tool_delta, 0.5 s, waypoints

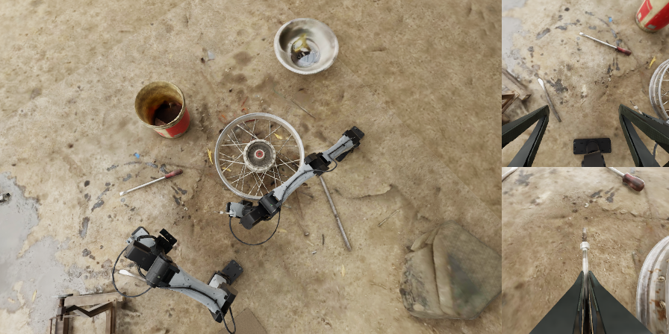R -81 1404 151, -74 67 5, 8 1 100, 7. L -350 1153 13, -35 87 35, 69 -2 72, 98. Camera 1465, 0 97 25, 100 0 0

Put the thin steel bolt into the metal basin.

R539559434496503505493 L500500500
